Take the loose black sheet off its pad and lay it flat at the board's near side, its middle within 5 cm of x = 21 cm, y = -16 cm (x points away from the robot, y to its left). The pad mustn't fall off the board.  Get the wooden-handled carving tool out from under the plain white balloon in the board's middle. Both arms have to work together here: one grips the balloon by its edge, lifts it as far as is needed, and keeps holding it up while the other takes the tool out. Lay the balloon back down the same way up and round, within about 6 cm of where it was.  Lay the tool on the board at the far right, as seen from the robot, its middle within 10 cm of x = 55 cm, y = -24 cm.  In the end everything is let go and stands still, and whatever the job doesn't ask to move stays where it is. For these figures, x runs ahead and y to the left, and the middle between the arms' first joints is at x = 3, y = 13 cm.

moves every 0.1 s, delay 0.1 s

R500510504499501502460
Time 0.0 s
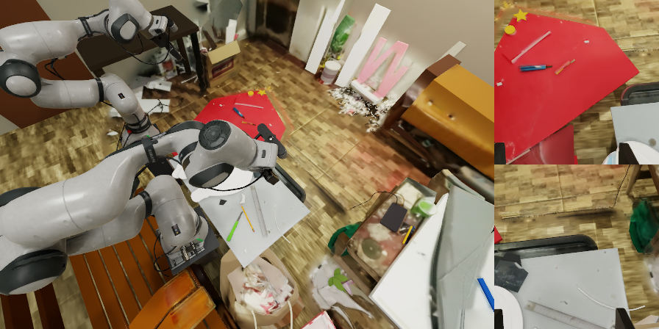C560 R521662339542587526553501415089e386613271 L415663504542587524553498415089e299614407

R501519509499502504460
R502535518498503507460
R504542522497504508460
R504551526496505510467
R505552527496505510476
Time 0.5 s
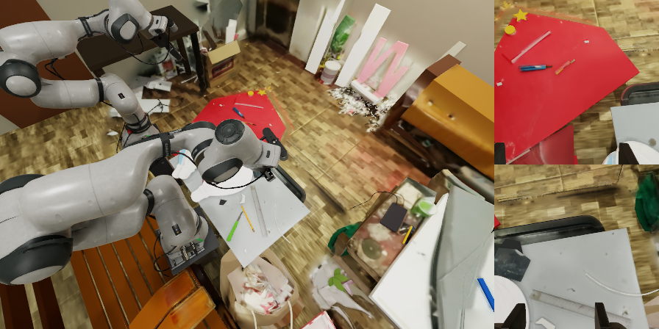C560 R521680347531593519547503412050e398603278 L415663504542587524553498415089e299614407

R504554528496505510485
R504553528496506510494
R504553528497506511500
R505553528497505511500
R506553528496505511500
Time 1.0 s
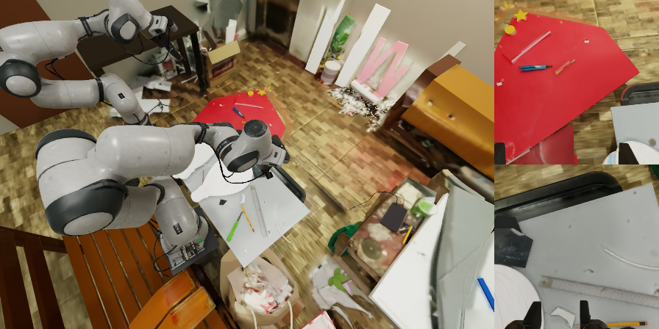C560 R522710360512599510537505407035e426589297 L415663504542587524553498415089e299614407

R505553528496505510500
R505553528496505510500
R504553527497506511500
R504553529497506511500
R505553530497505511500
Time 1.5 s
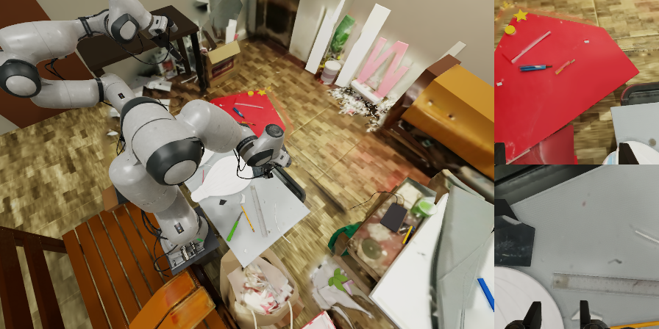C560 R523739374493600502527504404035e458593320 L415663504542587524553498415089e299614407

R505554529496505511500
R505554528496505511500
R505550527496505510500
R504547525496505510500
R503536520497504508500
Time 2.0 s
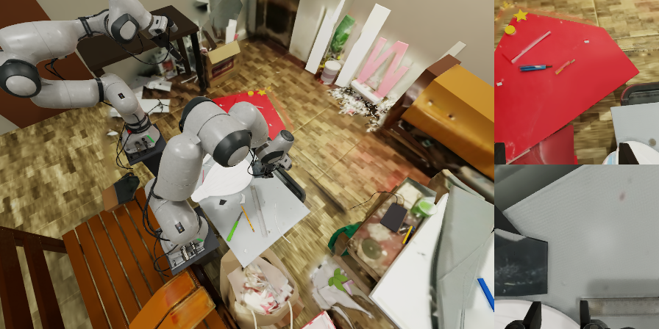C560 R523767387474596496517500402035e481609339 L415663504542587524553498415089e299614407

R504527516499503506500
R502511508
R500501503
R500497500
hold
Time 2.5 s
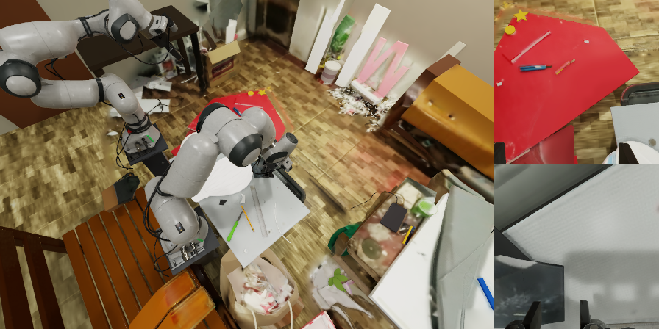C560 R524773391469595496515500401035e488619344 L415663504542587524553498415089e299614407

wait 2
R499503500
R498506501
R498506501
R499506501
R499506501
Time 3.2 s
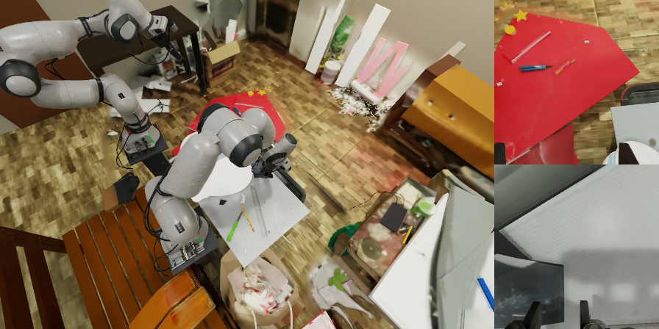C560 R523775391469595496515500401035e488620344 L415663504542587524553498415089e299614407

R499506502
R499507502
R499506502
R500505502
R500506502500501500500
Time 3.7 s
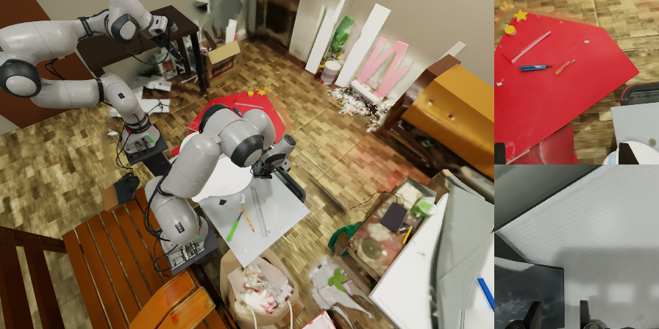C560 R522778391469595496515500401035e489621345 L415663504542587524553498415089e299614407

R500507502
R500506501
R501505501
R501504501
R501506501
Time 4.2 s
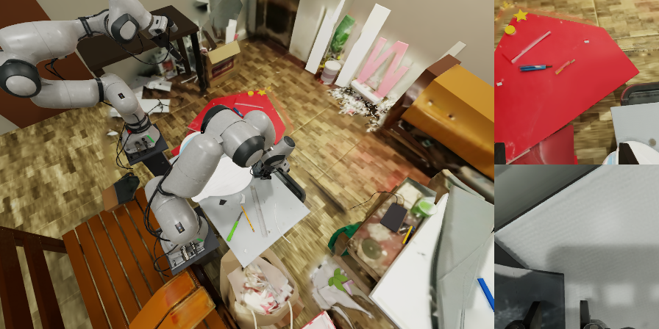C560 R522780391468595496514500401035e490623346 L415663504542587524553498415089e299614407

R501508501
R501507501
R501507501
R500500500
hold
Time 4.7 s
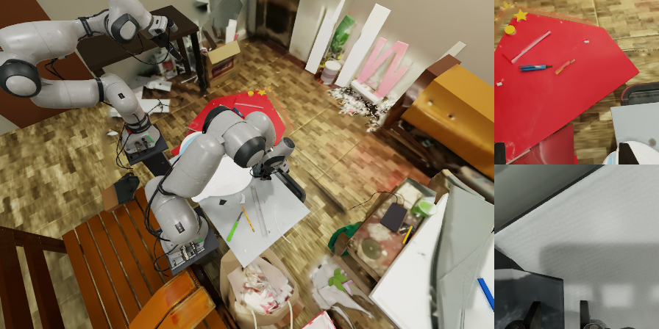C560 R522782391468595496514500401035e491624346 L415663504542587524553498415089e299614407

hold
hold
R500501501500500500465
R500501501500500500465
R500501501500500500467
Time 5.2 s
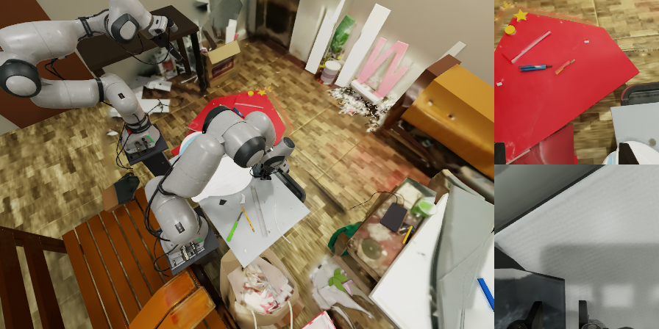C560 R522782392468595496514501401023e490624346 L415663504542587524553498415089e299614407

R500501498499500500477
R500502499500500500486
R500502502500500500492
R500502501500500500492
R500501501500500500492
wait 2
R500490501 L503506492499500502500
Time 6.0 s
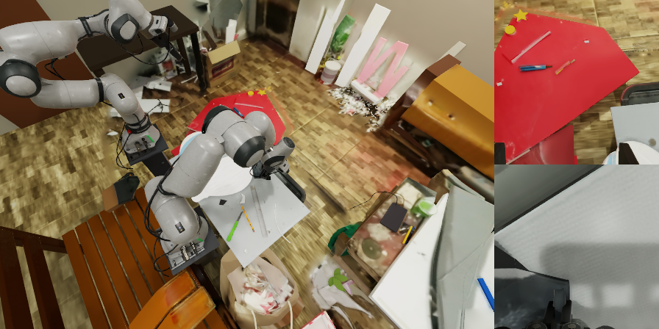C560 R522782391468595496514500401009e489622346 L415663504542587524553498415089e299613407

R500479502 L506512485498500504500
R500459502 L513522472496499506500
R500446501 L516528466495499507500
R499438500 L518534459495500509500
R499437498 L519535457495499510500
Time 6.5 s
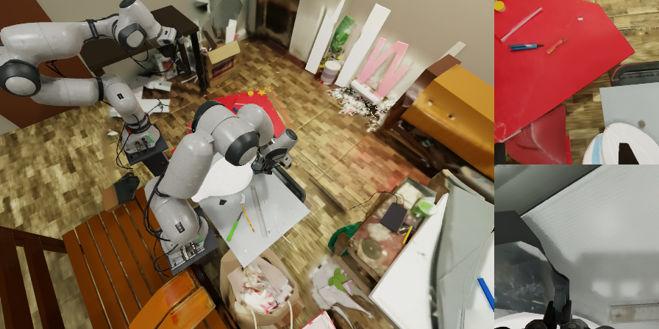C560 R523759393468595497514501401009e480610340 L422677487530594517554499416089e303609411

R484447487498497501492 L520536455494499510500
R470456477497495501492 L520535456494499510500
R455478467496493501492 L518534456494499509500
R450492464497492501492 L517534455495499508500
R448501461497491502492 L515535454496499507500
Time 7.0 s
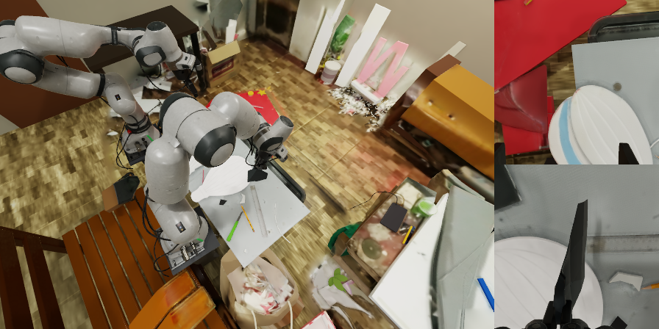C560 R506744382466594489524497403009e466597330 L430694466514599508555499416089e312600418

R450501462497492501492 L513536454497499506500
R450498463496492501492 L510535453497499504500
R450498463497491501492 L508535452497499503500
R452501461497491501492 L505535452498499503500
R453503460497492501492 L504535451
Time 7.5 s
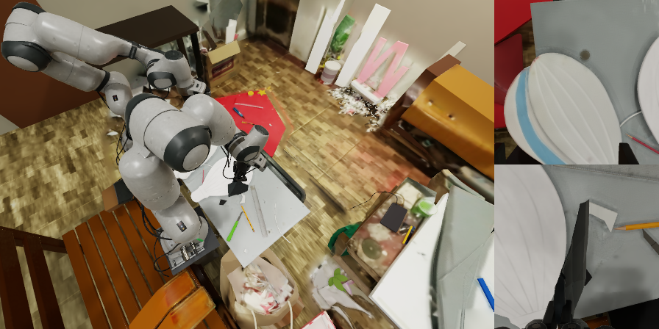C560 R479744362466591478539492408009e454590322 L434713441505600503556500417089e325592424

R459509460497492501492 L502534451
R464512461497491502492 L500534451
R477517459497492502492 L498535451
R486519457497494501492 L498535450500498499500
R504522458499497500492 L498534451
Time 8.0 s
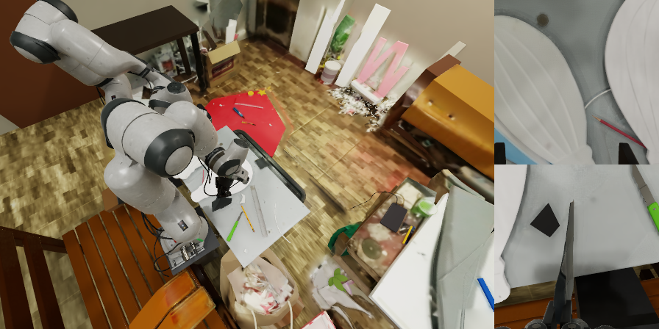C560 R463752341467589468552489416009e450589319 L433731414505600503557500418089e342589428

R516523461 L499534452
R523525466 L500534452501499499500
R520527469 L500534451e598514558
R517530474 L500536447501499498500e600526549
R515531477 L497543433500499497500e601537529
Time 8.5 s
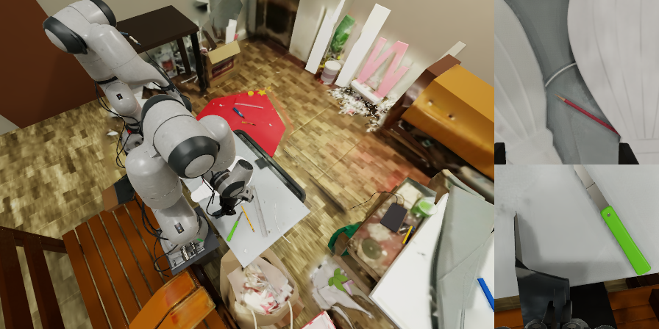C560 R471765323467589468553489416009e465595324 L432744395505600504557501418089e371592434

R512529483 L496552427501498497500e599547503
R509527488 L497559429502498497500e590554480
R506523494 L498557436503499497500e572553466
R504521495 L500547447503499497500e547545461
R502512498499499500516 L504523467
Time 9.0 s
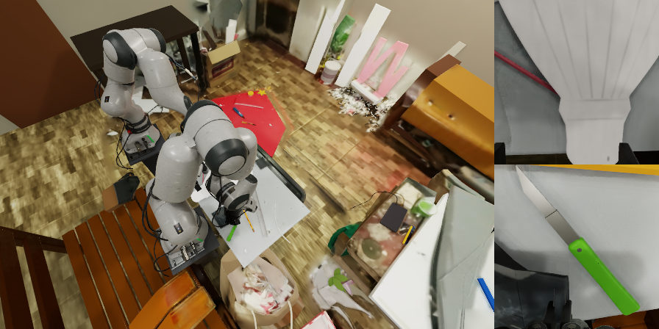C560 R474779318467589468553489416009e481605331 L428767363507600506559501419089e401608433

R501503499499499500516 L505511482
R501498500499500499516 L502507493
R501498499500500500507 L500505496
hold
L502498501
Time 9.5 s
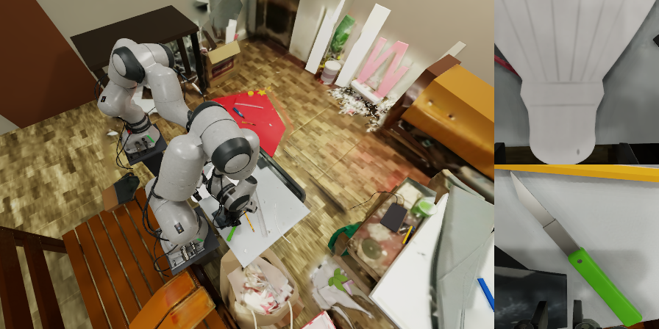C560 R475780317467589467554489416025e483608333 L429769358508599506559500419089e406615427

hold
hold
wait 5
R503492503 L500507502
R506484506 L500515503
R510470511 L500525504500501500500
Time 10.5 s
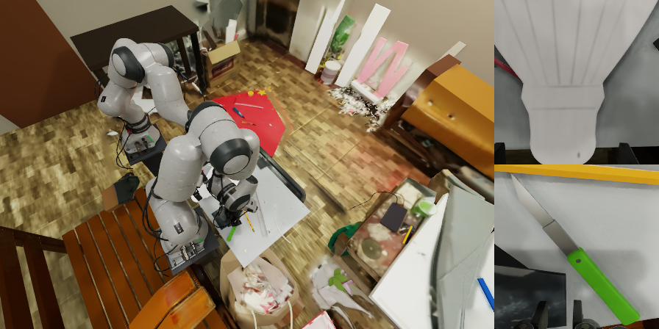C560 R476777319468589467554489416025e478604330 L429772360508599507559500419089e407617426

R511463514 L501529502
R511457523503501500518 L502524500500501500500
R511456530505501500518 L502518499
R507461533508501501515 L502512499
R505466532508502501506 L501510499
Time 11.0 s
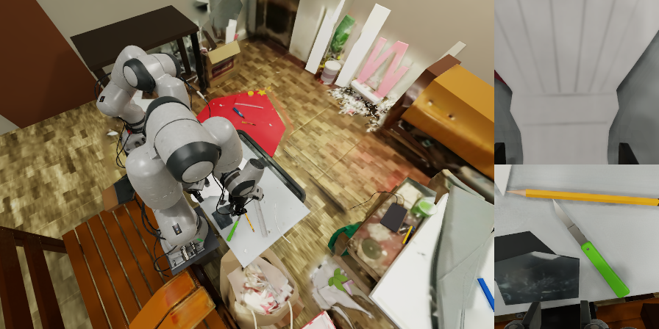C560 R483755331468591473553493415043e460591318 L429782361508599507558501419089e412623423

R503477526507502501500 L500506498499500500460
R503482520505501501500 L501503498499500499460
R500492511 L501501500500500499460
R499498504 L501501500500500500460
R498502501 L500501500500500500460
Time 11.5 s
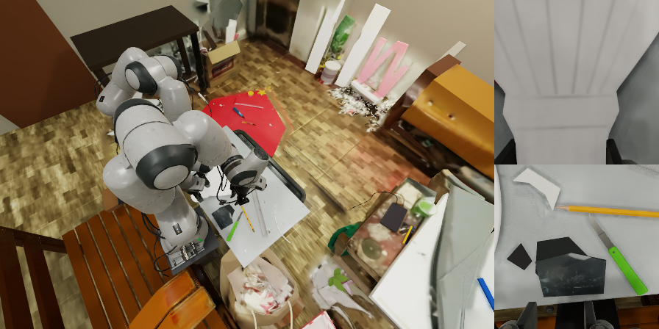C560 R484747339467592480551500414042e450588314 L429784360509599506558500419070e412625423

R500501502 L500501500500500500460
R500501502 L500501500500500500460
R500501502
hold
hold
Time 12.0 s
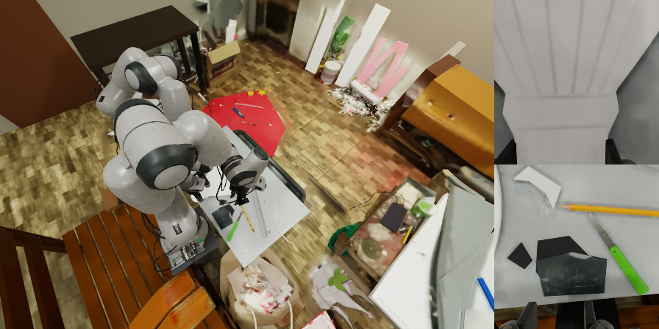C560 R484748339467592481551500414042e450588314 L430784360508599506558500419070e412624423

hold
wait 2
R501500511 L500490500
R503499521 L500480500501500500490
R505498539500500499500 L500469500501502499490
R505498548501500498500 L500467501502504498490
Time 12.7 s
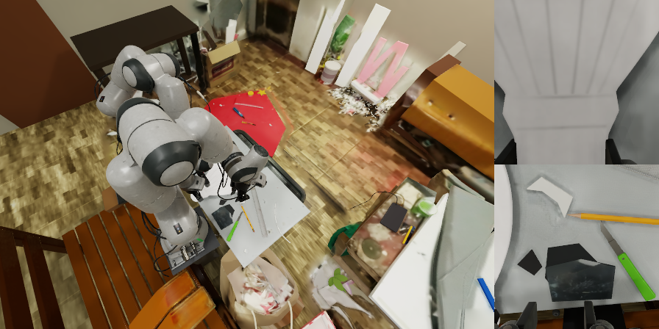C560 R485748348468593481551500414042e453589317 L430777360509599506557500418070e410621424

R506497558 L499479501501509499490
R506497560501500498500 L499491501501513499490
R509497561 L499498501500516499490
R507497560500500498500 L500497500500518499490
R507497560500501499500 L500496500500518498490
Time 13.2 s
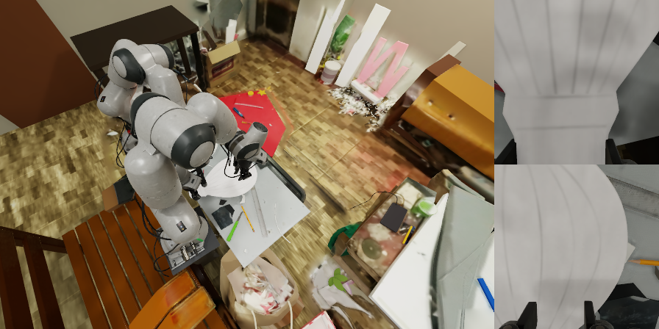C560 R488746379471594483552501414042e459594328 L430772360513599505534500406070e406615426

R508497561501500498500 L501495500500518498490
R505504557 L500496500500516498490
R501512555500500498500 L501496501500515499490
R494525545 L501497501500511499490
R490531537 L500498501500507499490e496497499
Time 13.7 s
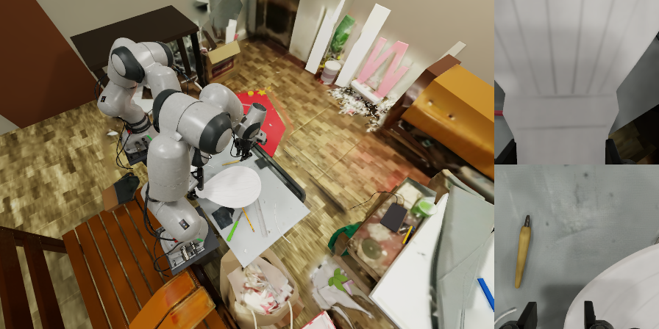C560 R489751409474595485552501414042e466603342 L430770360516599501507500400070e405614427

R491528524 L500498500500503499490e496497497
R495520519 L499498499
R499506508
R501500502
R501498499
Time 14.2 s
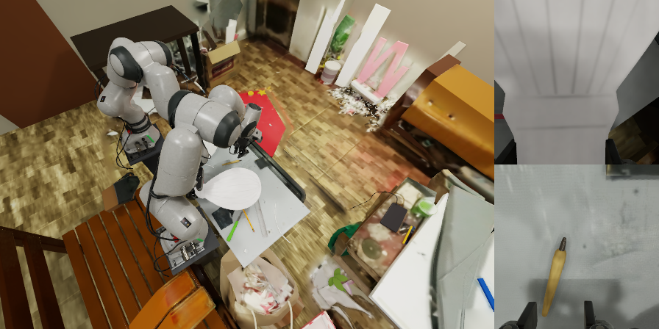C560 R485760417474595485552501414042e470610351 L430770360517598501504500400070e405614426

R501498499
hold
hold
hold
hold
hold
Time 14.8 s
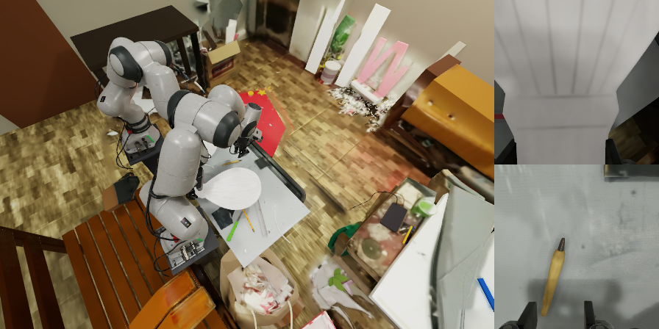C560 R486760416474595485552500414042e470611351 L430770360517598501504500400070e404613426

hold
R498507500500503500500
R495514501500507499500
R492526503501511499500
R490532504502514498500
R491534503502513498500
R491532502501511498500
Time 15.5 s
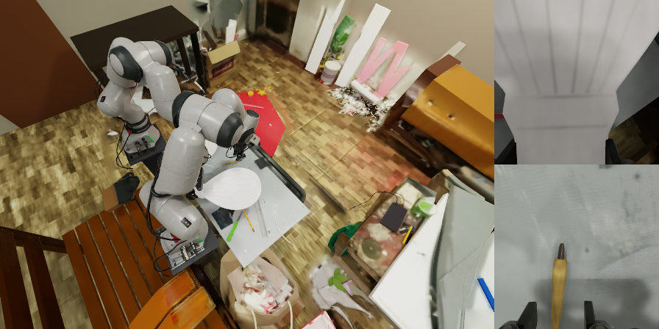C560 R482772417474596491534500406042e472615355 L430770360517598501504500400070e404613426

R493527502500506499500
R495523501
R498515501
R500510501
R501504501500500500460
